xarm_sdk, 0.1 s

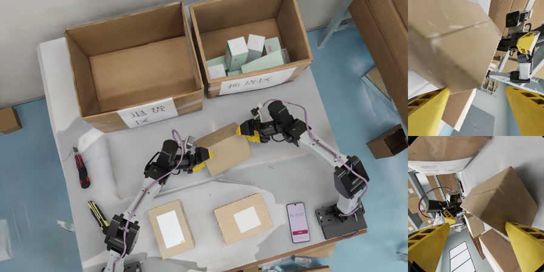R 399 -163 167, 9 87 -48, -18 -46 -87, 94. L 344 8 157, -15 -92 -36, 14 -38 91, 94. Camera 175 63 1568, 18 -5 -98, -27 -96 0
right.set_servo_cartesian([398.8, -162.6, 167.3, -118.9, 6.4, -9.5])
right.set_gripper_position(850)
left.set_servo_cartesian([343.6, 7.9, 156.8, 111.6, 10.7, -5.1])
left.set_gripper_position(850)

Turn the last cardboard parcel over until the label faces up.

right.set_servo_cartesian([401.2, -142.5, 149.6, -119.7, 22.3, -5.7])
left.set_servo_cartesian([367.2, 5.8, 159.1, 107.1, 19.6, -10.0])
